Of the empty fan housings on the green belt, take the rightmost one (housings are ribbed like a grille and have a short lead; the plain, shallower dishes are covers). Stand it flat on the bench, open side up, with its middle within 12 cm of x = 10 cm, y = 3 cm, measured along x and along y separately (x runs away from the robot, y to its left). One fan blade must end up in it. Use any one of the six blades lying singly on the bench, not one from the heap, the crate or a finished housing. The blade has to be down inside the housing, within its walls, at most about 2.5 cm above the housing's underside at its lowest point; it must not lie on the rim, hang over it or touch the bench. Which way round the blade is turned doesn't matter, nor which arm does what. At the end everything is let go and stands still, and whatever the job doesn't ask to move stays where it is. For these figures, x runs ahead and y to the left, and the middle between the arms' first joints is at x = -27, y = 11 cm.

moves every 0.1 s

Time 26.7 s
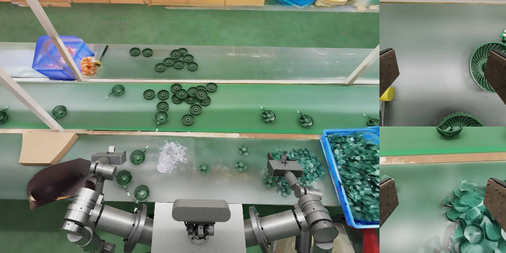C562 R621800367501561579600502498077e618777219 L402803367501584555600499499078e395794252

L500500500500500500460
L502498502501501500460
L502499502501501500474
L501500501500501500490
L501499501500500500495
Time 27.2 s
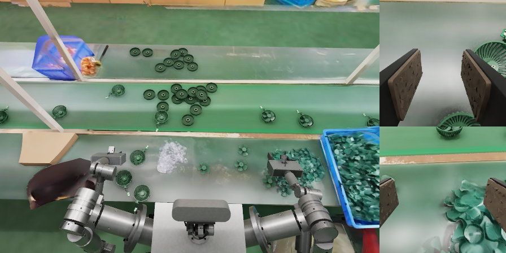C562 R621800367501561579600502497077e618777219 L402803366501584555600499500034e395794252

hold
hold
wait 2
L502501503e500501503
L505506511499502500500e500503511
L510512522499503500500e500506523
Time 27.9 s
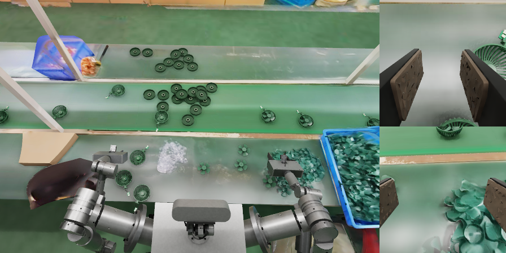C562 R621800367501561579600502497077e618777219 L404805370502584554600499498033e395795257

L514516534499503501500e501507533
L519519543498504501500e503508544
L523518551498505501500e505506552
L526516556498505501500e507503558
L529513560498505501500e510500562
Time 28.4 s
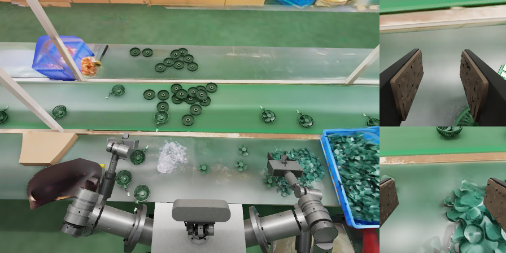C562 R621800367501561579600502497077e618777219 L415817395504587550599501490033e398797281

L531509562497505501500e512495565
L532504563497504500500e514490566
L532499561498504500500e516485562
L533495557498504500500e517482558
L531491551498503500500e517479554
